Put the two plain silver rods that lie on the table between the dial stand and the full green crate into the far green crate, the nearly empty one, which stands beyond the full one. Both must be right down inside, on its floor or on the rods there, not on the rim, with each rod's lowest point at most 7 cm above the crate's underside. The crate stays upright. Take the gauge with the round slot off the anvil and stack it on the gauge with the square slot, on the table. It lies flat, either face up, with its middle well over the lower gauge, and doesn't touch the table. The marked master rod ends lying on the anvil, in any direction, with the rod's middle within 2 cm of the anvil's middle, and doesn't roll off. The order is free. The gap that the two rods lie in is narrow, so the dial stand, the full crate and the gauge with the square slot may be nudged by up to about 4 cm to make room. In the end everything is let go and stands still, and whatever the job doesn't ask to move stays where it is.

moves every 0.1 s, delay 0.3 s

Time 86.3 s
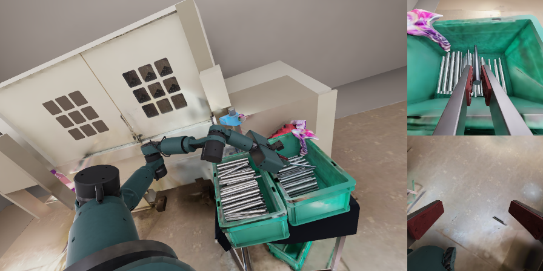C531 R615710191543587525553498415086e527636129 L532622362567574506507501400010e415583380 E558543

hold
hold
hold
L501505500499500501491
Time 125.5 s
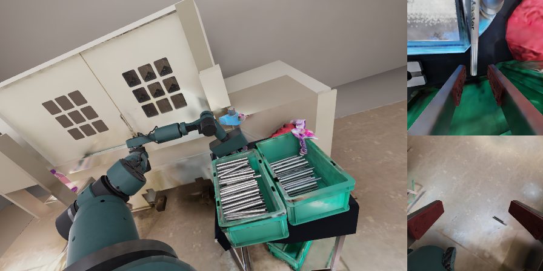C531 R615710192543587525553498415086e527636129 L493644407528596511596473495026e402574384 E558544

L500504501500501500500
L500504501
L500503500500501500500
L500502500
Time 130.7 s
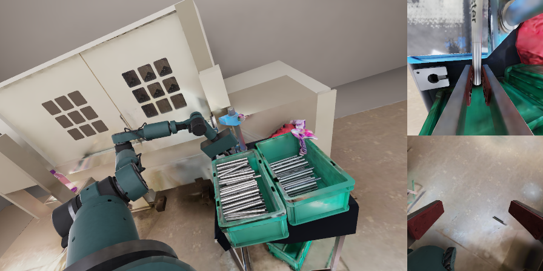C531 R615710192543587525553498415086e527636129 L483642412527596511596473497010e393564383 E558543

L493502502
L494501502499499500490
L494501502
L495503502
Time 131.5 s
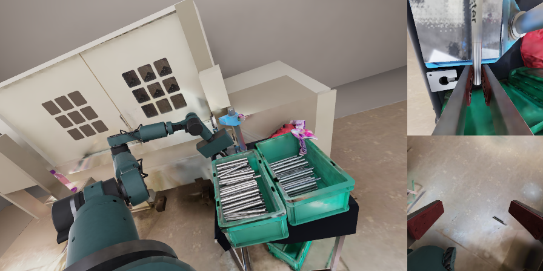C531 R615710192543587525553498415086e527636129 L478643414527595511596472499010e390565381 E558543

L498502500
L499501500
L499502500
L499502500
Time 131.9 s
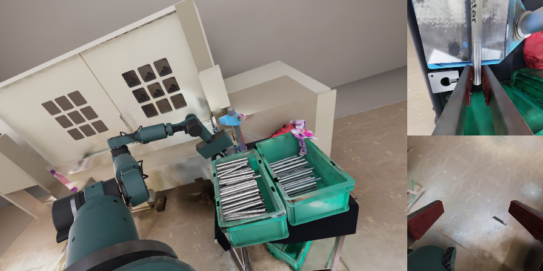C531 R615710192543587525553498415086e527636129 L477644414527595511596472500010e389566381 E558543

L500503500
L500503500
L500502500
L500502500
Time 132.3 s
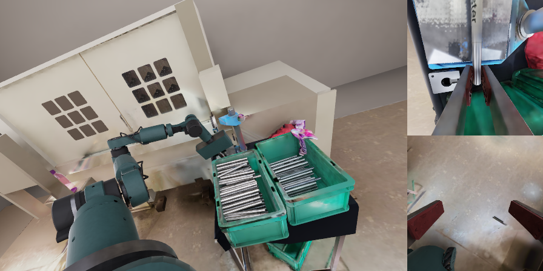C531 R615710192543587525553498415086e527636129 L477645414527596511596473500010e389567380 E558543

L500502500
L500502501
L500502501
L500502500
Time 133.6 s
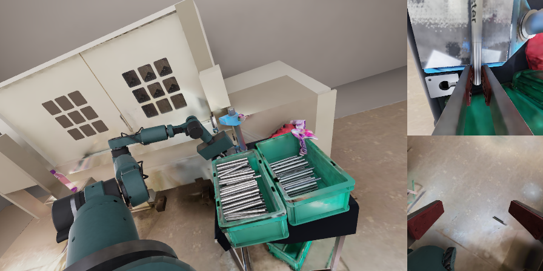C531 R615710192543587525553498415086e527636129 L477647415528595512596472499016e389567380 E558543

hold
hold
hold
hold
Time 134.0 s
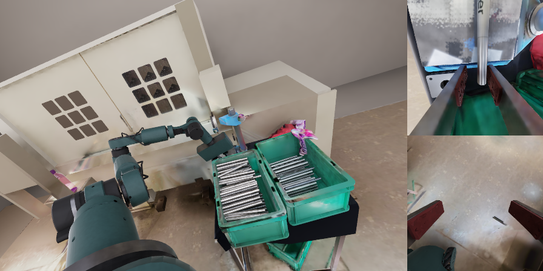C531 R615710192543587525553498415086e527636129 L477647414527596511596473499023e389567380 E558543

L499495499
L497489499
L496489499
L496489498
L495490498
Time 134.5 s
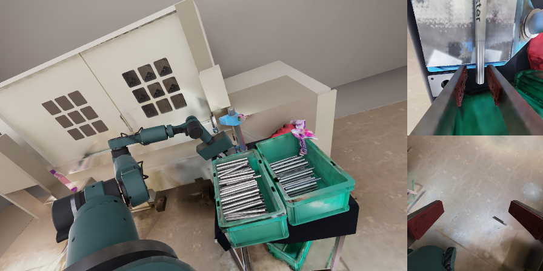C531 R615710192543587525553498415086e527636129 L476645415527596512596473500023e389568380 E558543

L494490498
L493491498
L493491498
L493490498
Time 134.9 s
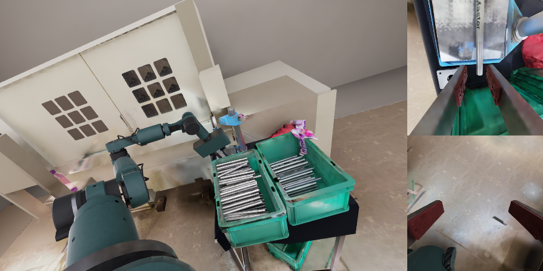C531 R615710192543587525553498415086e527636129 L474640414527596512596473500023e387569378 E558543

L493490498
L496495499
hold
hold
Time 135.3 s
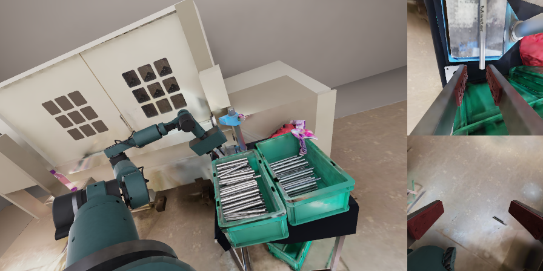C531 R615710192543587525553498415086e527636129 L471635413527596512596473500023e385572377 E558543

hold
hold
hold
hold
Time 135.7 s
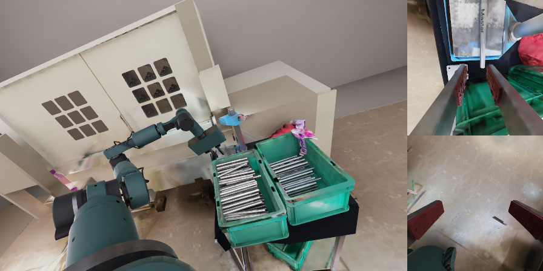C531 R615710192543587525553498415086e527636129 L471635413527596512596473500023e384573376 E558543

hold
hold
hold
hold
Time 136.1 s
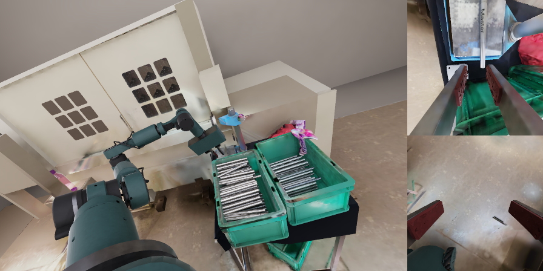C531 R615710192543587525553498415086e527636129 L471635413527596512596473500023e384573376 E558543

hold
hold
hold
hold
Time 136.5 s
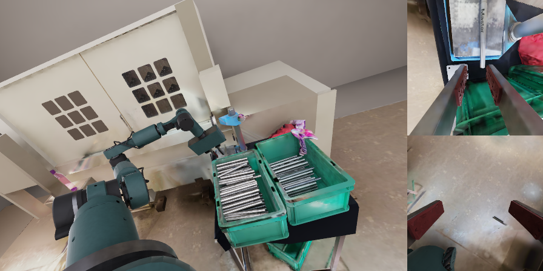C531 R615710192543587525553498415086e527636129 L471635413527596512596473500023e384573376 E558543

done
